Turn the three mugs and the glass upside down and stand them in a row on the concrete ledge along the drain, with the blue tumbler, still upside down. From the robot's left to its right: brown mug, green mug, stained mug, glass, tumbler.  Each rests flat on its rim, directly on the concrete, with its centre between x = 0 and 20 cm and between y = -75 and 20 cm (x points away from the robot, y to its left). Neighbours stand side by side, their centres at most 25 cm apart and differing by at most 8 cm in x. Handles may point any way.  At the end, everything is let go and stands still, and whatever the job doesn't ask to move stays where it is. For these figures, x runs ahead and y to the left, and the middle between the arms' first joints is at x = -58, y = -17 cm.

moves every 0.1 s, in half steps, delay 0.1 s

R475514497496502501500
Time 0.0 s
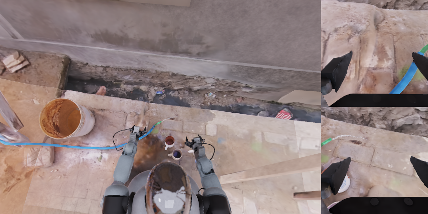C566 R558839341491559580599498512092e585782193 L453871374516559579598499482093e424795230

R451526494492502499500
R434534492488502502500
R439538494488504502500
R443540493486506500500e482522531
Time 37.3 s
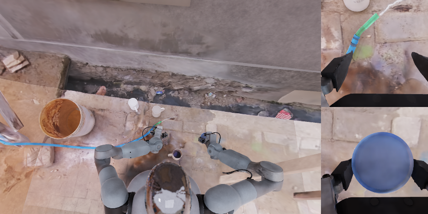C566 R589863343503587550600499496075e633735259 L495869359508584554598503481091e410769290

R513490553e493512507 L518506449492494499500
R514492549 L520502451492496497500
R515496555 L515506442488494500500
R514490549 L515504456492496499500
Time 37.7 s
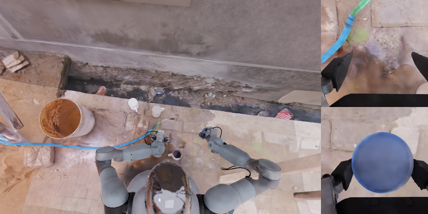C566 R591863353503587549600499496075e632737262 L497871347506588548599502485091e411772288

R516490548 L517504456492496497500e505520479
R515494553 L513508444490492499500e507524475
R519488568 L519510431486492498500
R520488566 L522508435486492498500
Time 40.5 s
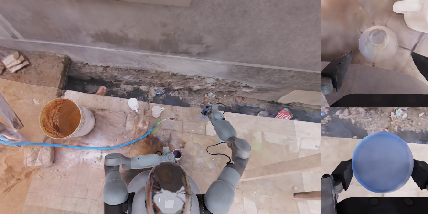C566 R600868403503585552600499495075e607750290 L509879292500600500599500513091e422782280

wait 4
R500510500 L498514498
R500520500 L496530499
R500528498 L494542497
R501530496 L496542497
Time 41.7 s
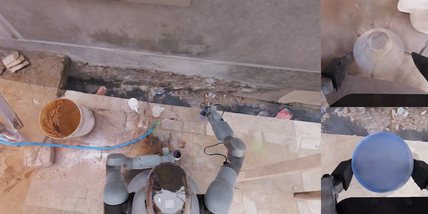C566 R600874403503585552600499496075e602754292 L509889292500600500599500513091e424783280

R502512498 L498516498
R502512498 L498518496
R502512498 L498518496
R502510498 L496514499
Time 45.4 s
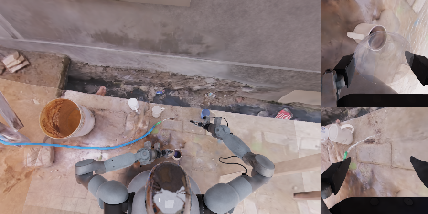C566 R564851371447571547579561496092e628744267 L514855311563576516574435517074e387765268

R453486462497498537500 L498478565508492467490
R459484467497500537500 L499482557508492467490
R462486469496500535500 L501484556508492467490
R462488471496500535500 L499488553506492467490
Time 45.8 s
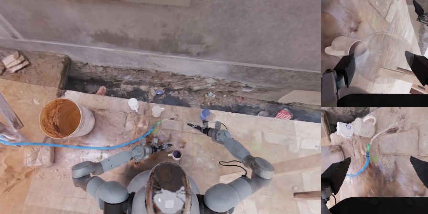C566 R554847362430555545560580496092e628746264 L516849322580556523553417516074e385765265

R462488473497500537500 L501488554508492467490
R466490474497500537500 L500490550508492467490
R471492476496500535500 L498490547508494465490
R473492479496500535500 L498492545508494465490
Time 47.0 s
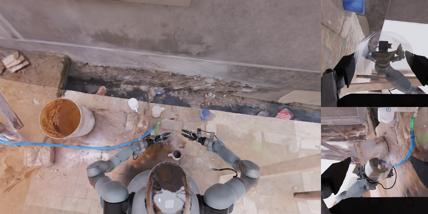C566 R535841348410512542509599492092e619761263 L518841344594505534502400509074e401778267

R487490496499500506500e498494514 L501490520501498494490
R485494492501498506500 L501492520501498496490
R487494494 L501490520501498496490e508496519
R494498497 L500490514e504494518
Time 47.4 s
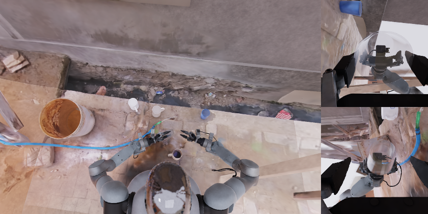C566 R533839346410508542505600492092e619761264 L518840347594502535499400508074e403779268

L501494506
L501496504
L499496504
L499496506
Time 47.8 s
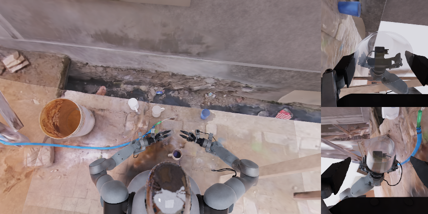C566 R532839346409508542505600492092e618761264 L518840348594501535498400508074e403779270

L499494506
L501496504
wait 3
R483506508
R466514516
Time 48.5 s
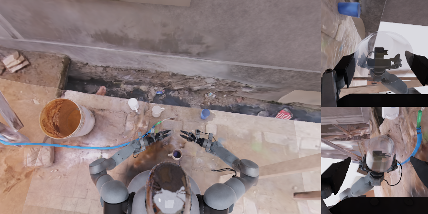C566 R532839346410508542505600492092e618761265 L518840348593501536498400508074e403778270

R456510520
R464502521
R473498522
R478498517
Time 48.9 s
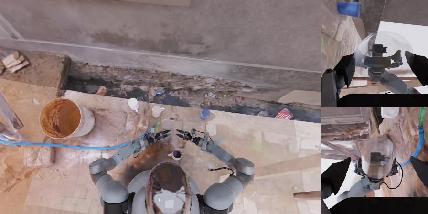C566 R524841349409508542505600491092e614764267 L518839348593501536498400508074e403779270

R481498512
R485498512
R486498514
R485498512
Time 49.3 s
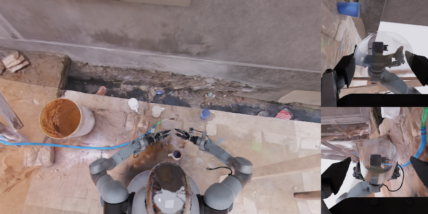C566 R521842351409508542505600491092e613765269 L518839348593501536498400508074e403779270

R487498512e490498519
R489498509e492496519
R493500505500500500460
R496500502500500502460
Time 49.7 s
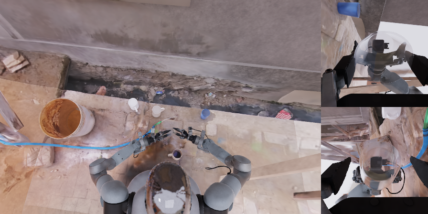C566 R518841352410508542505600492088e611765271 L518839348593501536498400508074e403779270

R498500502500500500460
R498500500500500500460
R498500498500498500460
R498502498500498500460
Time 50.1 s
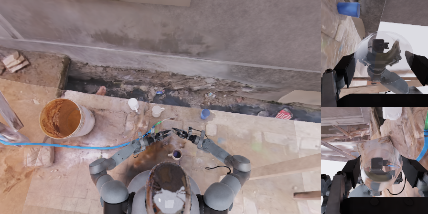C566 R518841353410507542504600492059e611765271 L518839349593501536498400508074e403779270

R500502500500500500460
hold
hold
L500500500500500500519
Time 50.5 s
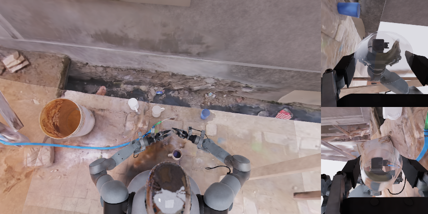C566 R518841353410507542504600492059e611765271 L518839349593501536498400508074e403778270

L498500500500500500519
R523502509 L470500488500500500516
R547498522500500498490 L443504477500500500507
R539500523 L453510482
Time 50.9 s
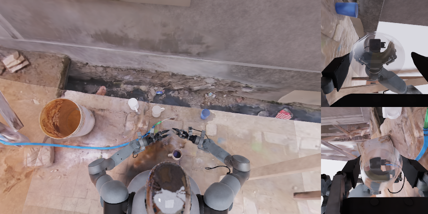C566 R520842353409507542504600491059e611765271 L515838348593499536497400507091e402778270

R536506530505504489490 L479514480505504507500
R535510536506504481490 L488518471509508511500
R544514547507504473490 L490526471515510520500
R546510549508506471490 L502530471521512526500e481480512
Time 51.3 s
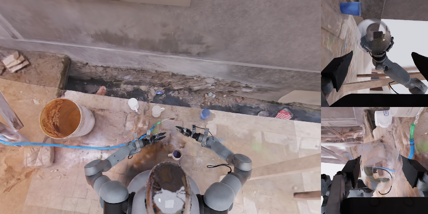C566 R528846359412517544515599492059e612763272 L510841343594503533503400502091e397775268

R540508545510506470490 L513524472524514527500
R536508542508504471490 L514528470524514527500
R538508544508504471490 L513526472523514525500
R538508546510504470490 L514528470522514527500
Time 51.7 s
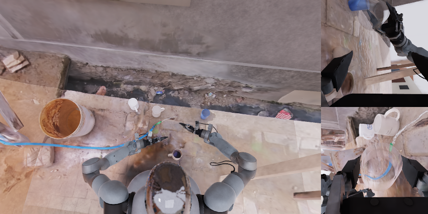C566 R538850368420535548538592497059e616757273 L512846338595517526521404483091e395772271

R538510544508504471490 L513526472524514527500
R536510544508506471490 L515524472523514525500
R536508544508506471490 L513526472522514527500
R536508542508504471490 L513526472524514527500
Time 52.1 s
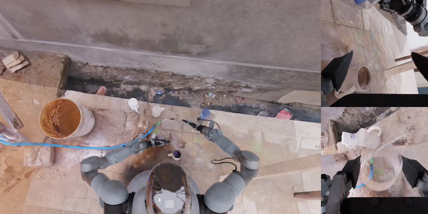C566 R547855376432550554558581499059e618754275 L515852333593532520537414464091e393769273

R536508544508504471490 L515522474523514525500
R534508542508506471490 L514524470521514526500
R527508541508504471490 L513524472523514525500e498498500
R521510538508504471490 L513524472523514525500e500500498
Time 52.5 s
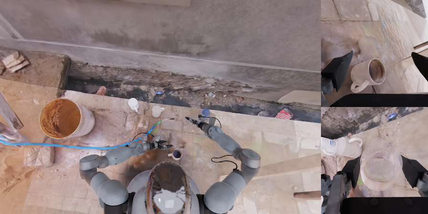C566 R556859384447561559576565500059e618751277 L518857328587546518548431445091e392767275

R521508540510504470490 L515524472523512525500
R519510536508504471490 L516524470523514525500
R517510536508504471490 L516524468521514526500
R515510536508504471490 L515524472522514527500
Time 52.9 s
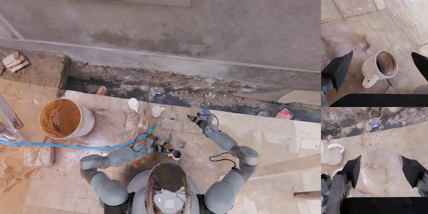C566 R562863391465568564589546500059e615751281 L520862324578559520553453430091e393767276

R512510535508504471490e478516515 L516524470524514527500
R512510533508506469490e474518515 L516522470523514525500
R512510533508508471490 L514524468521514526500
R506512530508504471490 L515524472523514525500
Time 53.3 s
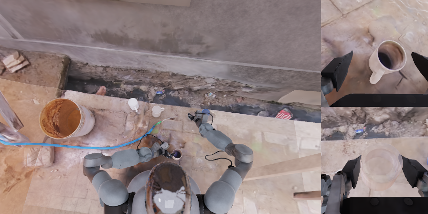C566 R565866397484570569597524498059e610754285 L523868319568570524553477418091e396768278

R508514533505502477490 L516526470516512518500
R507514535504502485490 L514528468509508511500
R512512535504504487490 L507528477507504509500
R511510527503502490490 L503526477505502509500
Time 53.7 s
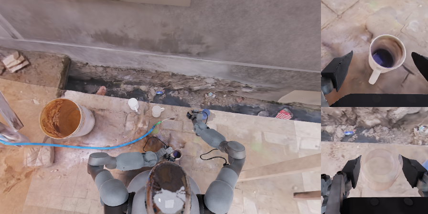C566 R566870403496570572600509497059e603757289 L527871314561574528549492413091e401771280

R507510521503502494490 L502520484505502507500
R508508517501502494490 L500518486503502506500
R506506515501502494490 L498518488503502506500
R506504515 L498518488503502506500e509514489
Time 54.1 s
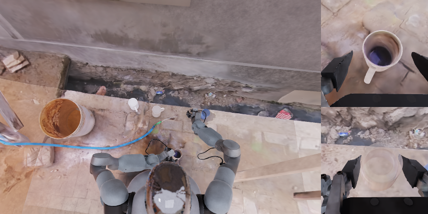C566 R567873406500569572600504496059e598759292 L528874311559575529547497412091e404773280

R506504515503500496490 L498518488503502506500e509514489
R506506513501500494490 L499516492
R503504508 L498512496
R503498506 L494510497
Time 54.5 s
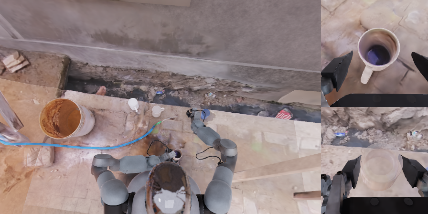C566 R568874408502568573600501496059e594760293 L529876309558576530546499411091e405775279

R505496505 L494508499
R503496506 L494506499
R501496504 L496504499
R498496502
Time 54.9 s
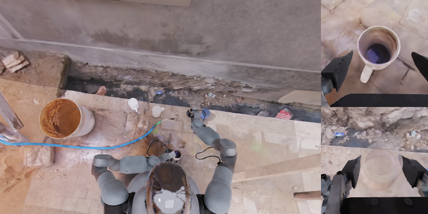C566 R568874409503568573600500496059e594760293 L529877309557576530546500411091e405775278

hold
hold
hold
hold
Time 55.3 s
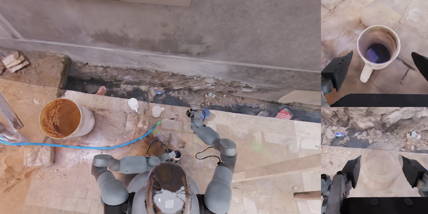C566 R568874409503568573600500496059e594760293 L528877309557576530546500411091e406775278

R500512500 L500516502
R500524500 L503530506
R502532498 L513536508
R504530498 L520532512
R506524499 L519526510
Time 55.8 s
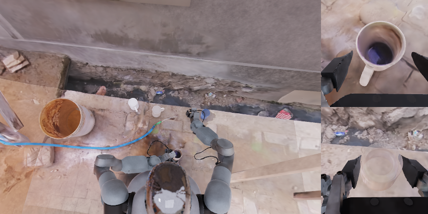C566 R567878409502568573600501496059e590763294 L530882311557576530547500412091e409777279

R506518499 L513522508
R504516498 L511518507
R502514498 L511514505
R502512498 L509512505
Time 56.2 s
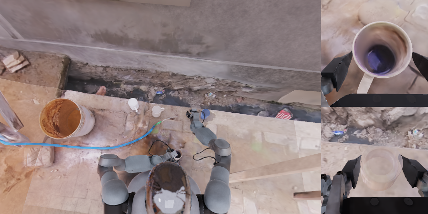C566 R568881409503568573600500496059e587765294 L533887312557577530547500412091e413779279

R500512498 L511510505
R502512498 L511510505
R502512498 L510508503
R502508498500502500534 L504506501
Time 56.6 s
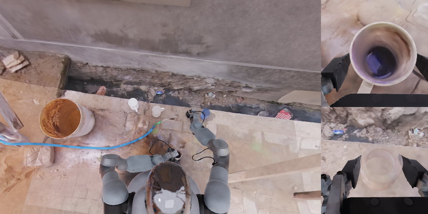C566 R568883409503568573600500496059e585766294 L534889313557577530547500412091e416780279

R502504498500502500534
R500504498500500500530
R499504496500500500513 L504498499
R501506496 L504498499
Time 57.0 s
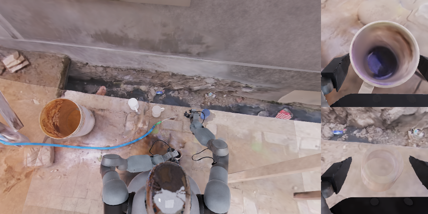C566 R568883410503568573600500496090e585766294 L534890313557577530547500412091e416781279

R499504496
hold
hold
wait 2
L500500500500500502460
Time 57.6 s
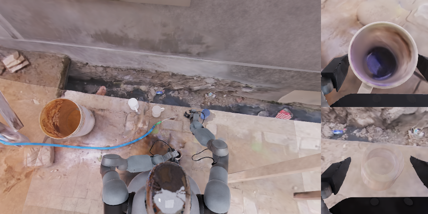C566 R568883409503568573600500496092e584766294 L535889313557577530547500411091e416781279

L500498500500500502460
L500498500502500500460
L502494500500500500460
R500476486 L502468500500500498460
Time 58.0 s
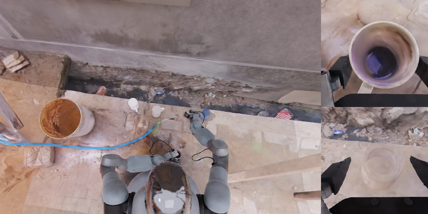C566 R568883409503568573600500496092e586766293 L534889313556577530546501411081e416780279

R500452470 L502444500499498496460
R491440463501498504500 L507442505495494489490
R476440457501498506500 L512452502490490481490
R477452463 L506468503492490485490
